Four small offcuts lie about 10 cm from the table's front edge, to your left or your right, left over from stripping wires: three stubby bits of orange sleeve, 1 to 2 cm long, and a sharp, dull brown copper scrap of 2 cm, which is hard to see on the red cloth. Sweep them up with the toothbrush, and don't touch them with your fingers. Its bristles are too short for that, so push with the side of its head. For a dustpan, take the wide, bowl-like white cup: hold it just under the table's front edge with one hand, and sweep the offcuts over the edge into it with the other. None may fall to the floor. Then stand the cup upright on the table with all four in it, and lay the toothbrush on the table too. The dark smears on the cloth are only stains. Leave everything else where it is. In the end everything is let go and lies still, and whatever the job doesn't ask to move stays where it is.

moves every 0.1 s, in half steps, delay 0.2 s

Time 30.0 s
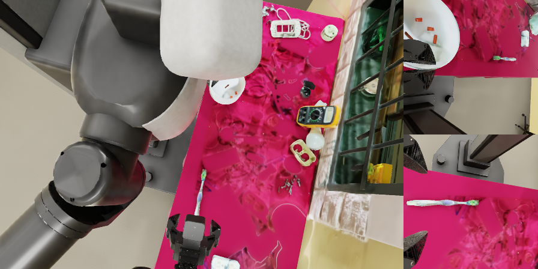C580 R494716228508588546598500482092e414615196 L507725333484564424402499520005e514615435

L503522501
L500512500
L500506500
L501506502
L501506502
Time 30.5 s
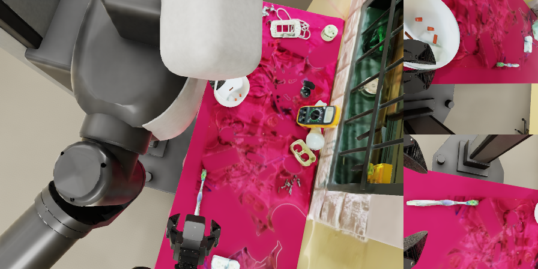C580 R494716229508588546598500482092e414615196 L510729332486563424402499518005e513620435

L501506502
L499506503
L499506503
L501506502
L501506502
L500504504
L500504504
L501504504
L501504504
L500504504
L500504504502500499526
L501504504502500499526
L501504502502500499520
L500500500500500500508
hold
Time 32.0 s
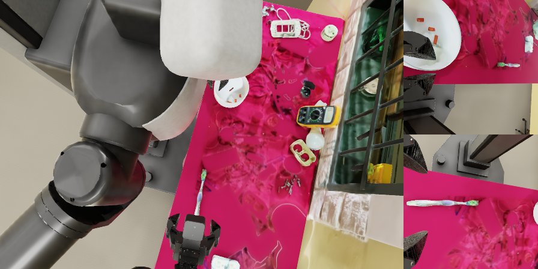C580 R494716229508588546598501482092e414615196 L510729333486564424402499518024e513620435

hold
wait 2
L500486500
L499474503
L502448512500500500511
L503426520500500500511
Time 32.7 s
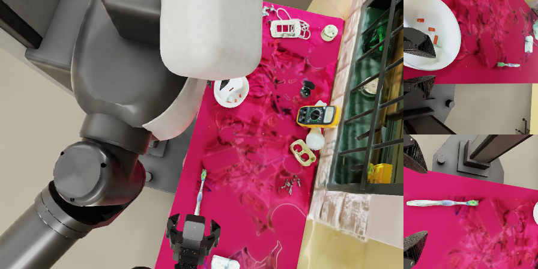C580 R494716229508588546598500482092e414615196 L510728333486564424402499518029e514617435

L506424538502500499534
L506430551502500499529
L505446554502502499540
L505458547502502499527
L506472534502500499524
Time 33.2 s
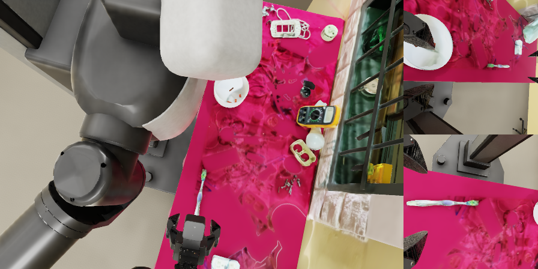C580 R494716229508588546598500482092e414615196 L512711341486564424402500518063e519597434

L507484523503498501513
L504492511500498500507
L501498504
hold
hold
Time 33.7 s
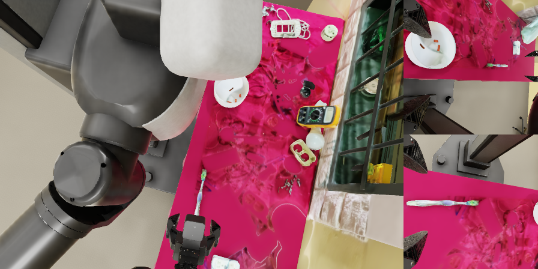C580 R494716229508588546598500482092e414615196 L513705347486564424402500518092e520587432

hold
hold
hold
hold
hold
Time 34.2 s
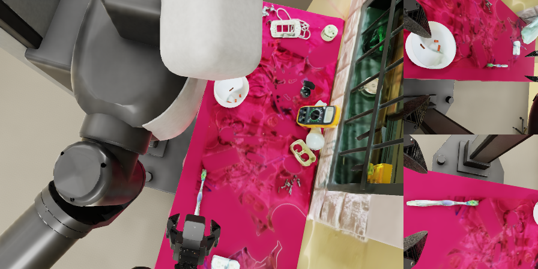C580 R494716229508588546598500482092e414615196 L513705347486564424402500518092e520587432

hold
hold
hold
hold
hold
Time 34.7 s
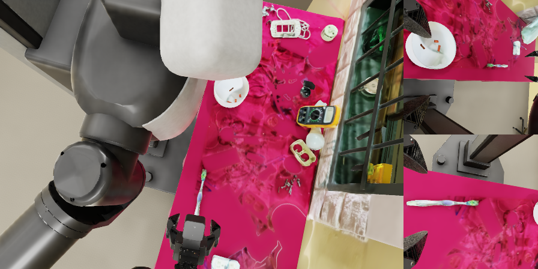C580 R494716229508588546598500482092e414615196 L513705347486564424402500518092e520587432

hold
hold
hold
hold
hold
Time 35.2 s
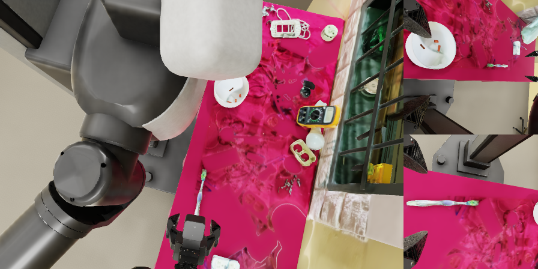C580 R494716229508588546598500482092e414615196 L513705347486564424402500518092e520587432

done
